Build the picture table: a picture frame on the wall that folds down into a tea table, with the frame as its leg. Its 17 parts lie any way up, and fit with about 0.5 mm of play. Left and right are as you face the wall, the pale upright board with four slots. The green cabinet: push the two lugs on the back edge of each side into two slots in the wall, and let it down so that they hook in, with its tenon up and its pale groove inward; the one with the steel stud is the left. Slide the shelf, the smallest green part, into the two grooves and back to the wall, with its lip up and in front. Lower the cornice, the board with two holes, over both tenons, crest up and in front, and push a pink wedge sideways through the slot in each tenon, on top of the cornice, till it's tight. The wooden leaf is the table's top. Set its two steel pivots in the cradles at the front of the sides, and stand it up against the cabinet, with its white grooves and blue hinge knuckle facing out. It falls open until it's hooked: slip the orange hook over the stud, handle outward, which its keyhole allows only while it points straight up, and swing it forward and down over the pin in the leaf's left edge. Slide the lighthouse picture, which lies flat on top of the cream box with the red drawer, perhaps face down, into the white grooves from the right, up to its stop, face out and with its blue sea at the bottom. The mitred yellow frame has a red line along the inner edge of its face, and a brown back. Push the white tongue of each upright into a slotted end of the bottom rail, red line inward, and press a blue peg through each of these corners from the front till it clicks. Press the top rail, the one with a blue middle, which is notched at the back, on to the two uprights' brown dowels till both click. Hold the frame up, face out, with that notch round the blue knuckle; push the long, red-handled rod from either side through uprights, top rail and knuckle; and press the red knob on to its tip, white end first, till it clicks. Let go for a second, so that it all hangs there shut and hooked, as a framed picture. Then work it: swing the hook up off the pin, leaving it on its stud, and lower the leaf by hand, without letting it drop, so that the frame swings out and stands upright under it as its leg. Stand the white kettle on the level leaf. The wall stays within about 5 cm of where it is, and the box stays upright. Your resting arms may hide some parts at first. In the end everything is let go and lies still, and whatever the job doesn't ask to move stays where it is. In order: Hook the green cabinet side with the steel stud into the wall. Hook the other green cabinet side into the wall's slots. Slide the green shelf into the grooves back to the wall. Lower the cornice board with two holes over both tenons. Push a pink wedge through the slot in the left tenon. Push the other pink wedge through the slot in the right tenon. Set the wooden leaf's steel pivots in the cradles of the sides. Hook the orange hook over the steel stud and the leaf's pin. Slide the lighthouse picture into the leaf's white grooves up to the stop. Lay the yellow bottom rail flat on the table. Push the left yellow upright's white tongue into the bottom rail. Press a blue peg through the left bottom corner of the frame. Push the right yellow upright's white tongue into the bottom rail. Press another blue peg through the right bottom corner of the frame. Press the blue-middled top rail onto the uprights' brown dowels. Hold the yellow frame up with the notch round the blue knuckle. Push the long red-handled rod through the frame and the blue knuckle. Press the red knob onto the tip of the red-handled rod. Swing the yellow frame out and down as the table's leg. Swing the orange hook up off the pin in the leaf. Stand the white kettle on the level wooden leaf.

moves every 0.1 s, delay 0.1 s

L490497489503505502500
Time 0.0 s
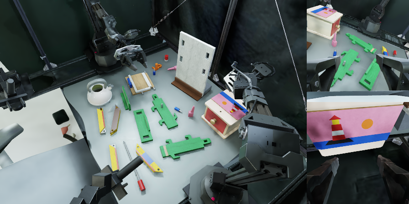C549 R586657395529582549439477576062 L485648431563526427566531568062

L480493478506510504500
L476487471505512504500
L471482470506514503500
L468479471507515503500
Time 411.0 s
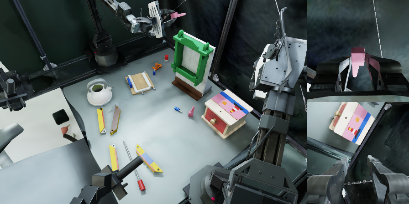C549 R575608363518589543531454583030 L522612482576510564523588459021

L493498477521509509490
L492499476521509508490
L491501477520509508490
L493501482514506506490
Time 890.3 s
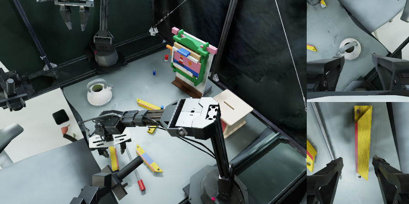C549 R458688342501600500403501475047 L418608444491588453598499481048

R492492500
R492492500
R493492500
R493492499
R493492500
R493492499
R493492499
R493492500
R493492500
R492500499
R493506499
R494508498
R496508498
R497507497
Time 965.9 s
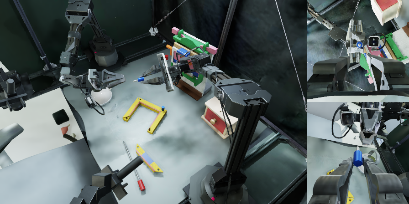C549 R484635398406534493476450583014 L470634397600500499500413451028

hold
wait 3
L500498510496497507500
L500494521492494514500
L497490527489493519500
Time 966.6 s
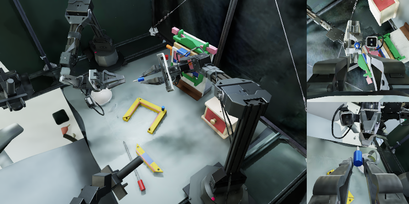C549 R484635398406534493476450583014 L470634399600507502507412453028

L495489529488493520500
L492490528488494521500
L490492527488495521500
L487493525488496521500
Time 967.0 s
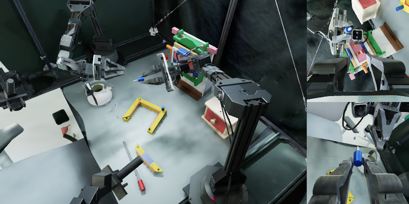C549 R484635398406534493476450583014 L468631409595531508532411467028

L485494524488497521500
L482495522488497522500
L480496521488498522500
L478496520488499521500
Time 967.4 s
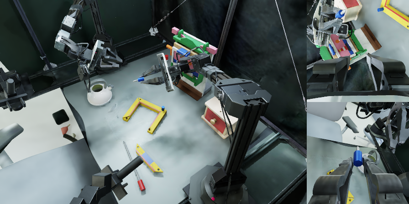C549 R484635398406534493476450583014 L462629417583555506555419481028

L476495518488500521500
L474495518489500521500
L472495517489501522500
L469495516489502522500
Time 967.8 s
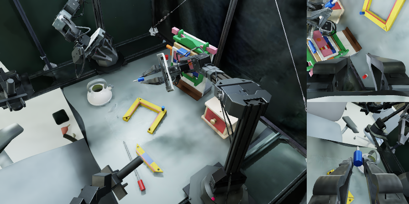C549 R484635398406534493476450583014 L455627424567574497574433492028

L468493516488503522500
L466492515489504521500
L465492515489504521500
L464491515489505521500
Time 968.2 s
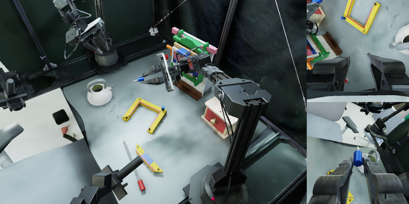C549 R484635398406534493476450583014 L445622430546587484588453499028

L463490515489505521500
L461489515490506521500
L460488516490507521500
L462487516491507520500
